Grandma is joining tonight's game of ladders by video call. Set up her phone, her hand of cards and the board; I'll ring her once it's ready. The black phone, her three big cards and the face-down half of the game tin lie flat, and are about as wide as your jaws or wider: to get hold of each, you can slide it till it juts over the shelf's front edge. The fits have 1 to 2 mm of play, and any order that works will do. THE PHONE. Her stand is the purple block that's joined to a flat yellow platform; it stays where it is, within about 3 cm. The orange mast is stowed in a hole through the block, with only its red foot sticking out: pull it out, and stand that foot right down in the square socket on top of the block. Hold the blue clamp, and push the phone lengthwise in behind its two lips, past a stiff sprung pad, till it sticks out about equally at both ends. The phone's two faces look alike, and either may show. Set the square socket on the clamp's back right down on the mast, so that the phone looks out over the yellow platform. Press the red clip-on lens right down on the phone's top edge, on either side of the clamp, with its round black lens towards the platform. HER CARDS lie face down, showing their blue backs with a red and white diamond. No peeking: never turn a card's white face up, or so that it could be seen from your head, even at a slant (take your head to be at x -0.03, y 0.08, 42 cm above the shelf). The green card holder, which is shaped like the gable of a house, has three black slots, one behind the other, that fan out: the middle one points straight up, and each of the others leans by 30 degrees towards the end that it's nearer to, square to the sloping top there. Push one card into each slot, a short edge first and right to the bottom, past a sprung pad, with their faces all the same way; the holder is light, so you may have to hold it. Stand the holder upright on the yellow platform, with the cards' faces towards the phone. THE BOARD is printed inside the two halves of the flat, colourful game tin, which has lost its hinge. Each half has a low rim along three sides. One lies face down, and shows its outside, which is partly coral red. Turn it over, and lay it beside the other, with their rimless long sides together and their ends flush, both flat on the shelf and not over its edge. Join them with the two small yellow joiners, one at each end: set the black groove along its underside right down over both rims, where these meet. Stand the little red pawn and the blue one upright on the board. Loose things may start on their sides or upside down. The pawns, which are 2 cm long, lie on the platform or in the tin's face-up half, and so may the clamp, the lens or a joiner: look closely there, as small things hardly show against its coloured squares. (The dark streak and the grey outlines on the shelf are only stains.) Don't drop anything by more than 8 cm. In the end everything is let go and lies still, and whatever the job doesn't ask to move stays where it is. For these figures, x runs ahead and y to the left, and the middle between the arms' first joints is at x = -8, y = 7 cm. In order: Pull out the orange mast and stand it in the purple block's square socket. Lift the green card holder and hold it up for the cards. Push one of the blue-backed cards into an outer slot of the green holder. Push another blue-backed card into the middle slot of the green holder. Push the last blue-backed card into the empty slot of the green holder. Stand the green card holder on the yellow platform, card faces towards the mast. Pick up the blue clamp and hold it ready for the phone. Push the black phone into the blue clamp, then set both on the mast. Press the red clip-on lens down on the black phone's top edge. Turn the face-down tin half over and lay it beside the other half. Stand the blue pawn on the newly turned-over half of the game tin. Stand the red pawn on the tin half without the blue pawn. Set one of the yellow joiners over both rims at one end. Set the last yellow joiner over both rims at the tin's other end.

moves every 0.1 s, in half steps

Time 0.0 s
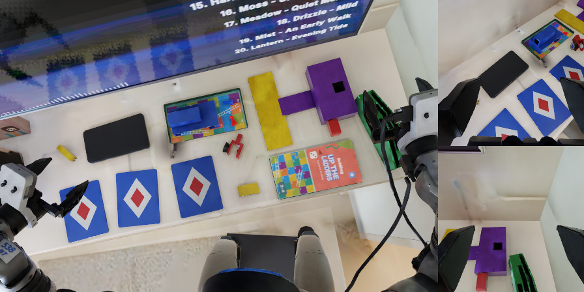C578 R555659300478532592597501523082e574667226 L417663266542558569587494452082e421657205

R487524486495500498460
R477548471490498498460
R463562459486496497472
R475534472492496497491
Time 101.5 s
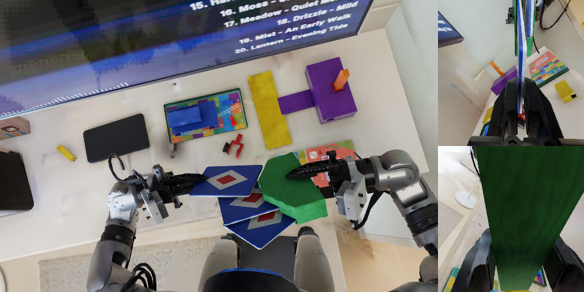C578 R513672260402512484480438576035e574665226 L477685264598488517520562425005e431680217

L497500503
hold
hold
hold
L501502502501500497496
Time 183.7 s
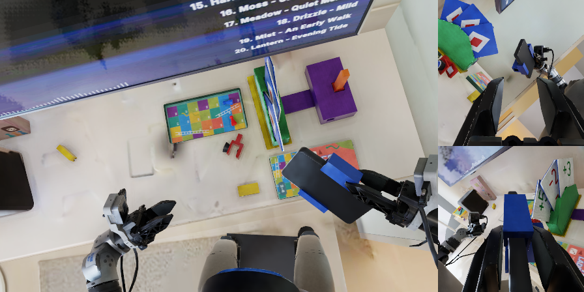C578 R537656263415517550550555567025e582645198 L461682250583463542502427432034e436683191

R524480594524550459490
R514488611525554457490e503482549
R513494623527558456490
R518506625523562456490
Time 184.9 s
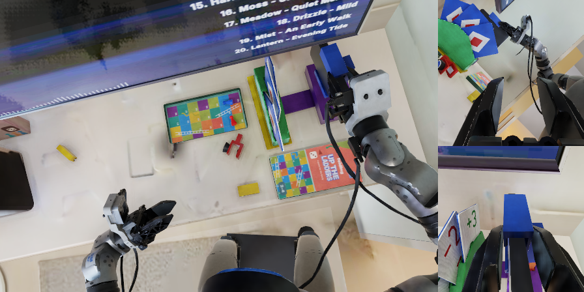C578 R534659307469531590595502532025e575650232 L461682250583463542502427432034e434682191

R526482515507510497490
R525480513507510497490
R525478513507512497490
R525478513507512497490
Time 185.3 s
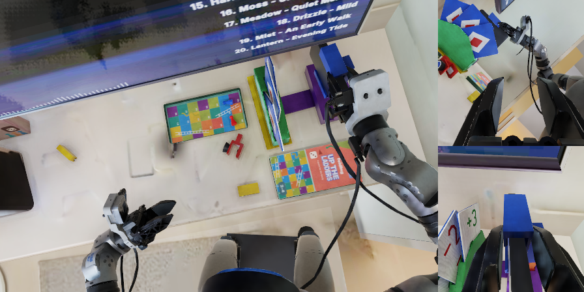C578 R534659307469531590595501532025e575650232 L461682250583463542502427432034e434681191

R525480513507510497490
R522480510507510497490
R513484505506506498490
R505492502
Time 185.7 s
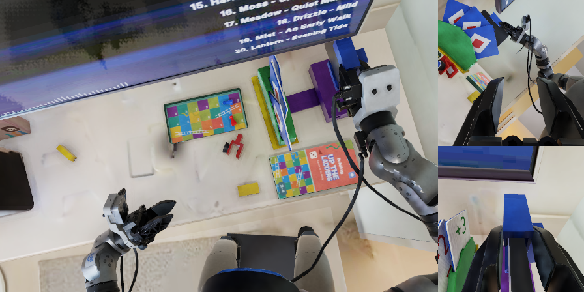C578 R539656309477529593597498524025e575649232 L461682250583463542502427432034e434681191

R490498498499494503490
R486500497499494503490
R490502498
R493502499
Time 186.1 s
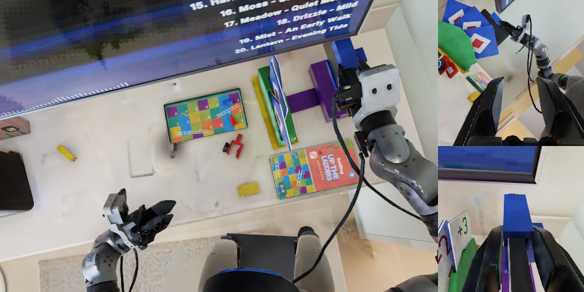C578 R538656309475529593596498526025e575649232 L461682250583463542502427432034e434681191

R495502498
R495502498
hold
hold
hold
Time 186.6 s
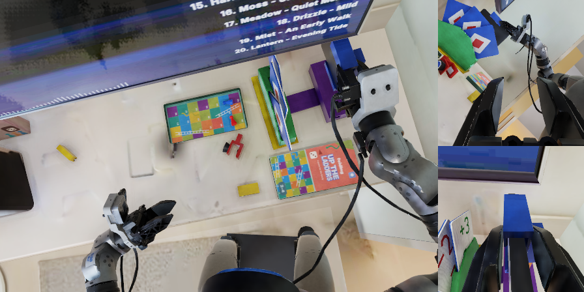C578 R537656309475529592596499527025e575649232 L461682250583463542502427432034e434681191

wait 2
R505502502503500501490
R510502504505500502490
R513502505508500503490
R514496507507502501490
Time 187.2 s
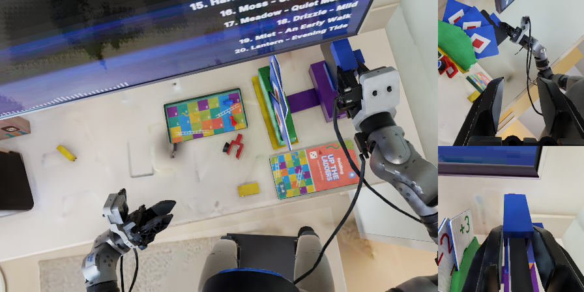C578 R538658309473528592596500528025e576650231 L461682250583463542502427432034e434681191

R511494506506502500490
R510494504
R508496503
R510498502
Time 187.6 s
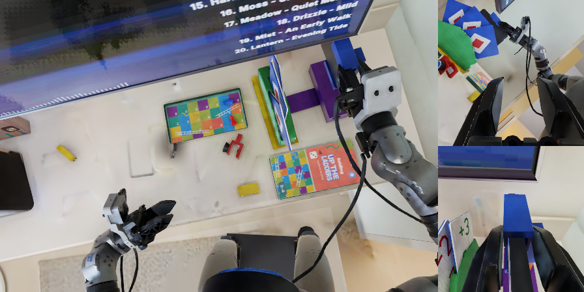C578 R538657309473526593596500528025e576650231 L461682250583463542502427432034e434681191

R510498502
R507498501
R504498500
hold
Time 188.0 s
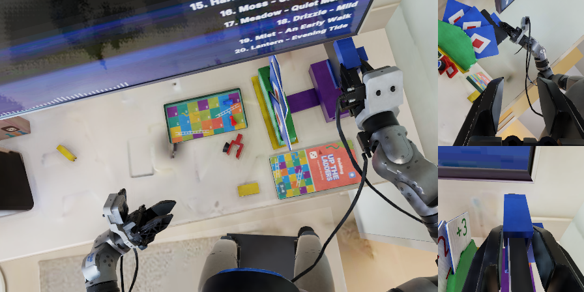C578 R539657310474525593596500527025e576650231 L461682250583463542502427432034e434681191

hold
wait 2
R498506501
R498512501
R498514501
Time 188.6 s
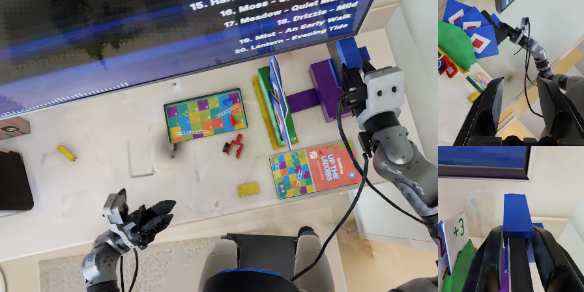C578 R540657310475525594597499526025e576651230 L461682250583463542502427432034e434681191

R496518500
R493520499
R493518499
R493520499
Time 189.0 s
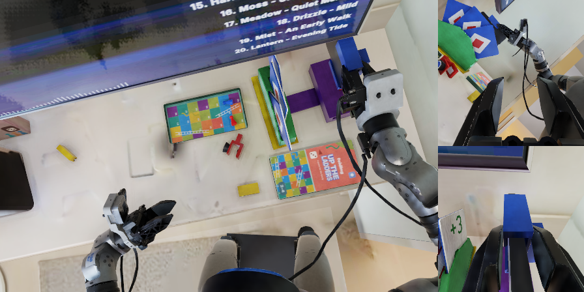C578 R540660310475525594597499526025e576652230 L461682250583463542502427432034e434681191

R493520499
R493520499
R493520499
R493522499
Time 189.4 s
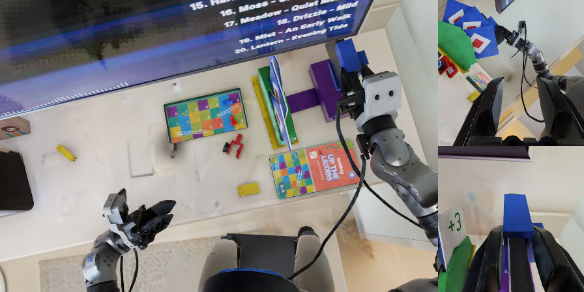C578 R540662310475524594597499526025e576653230 L461682250583463542502427432034e434681191

R493520499
R493520499
R493522499
R493522499
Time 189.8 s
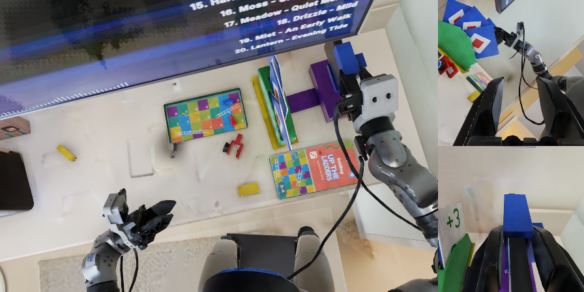C578 R540664310475524594597499526025e576654229 L461682250583463542502427432034e434681191

R496522500
R496520500
R496520500
R496516500
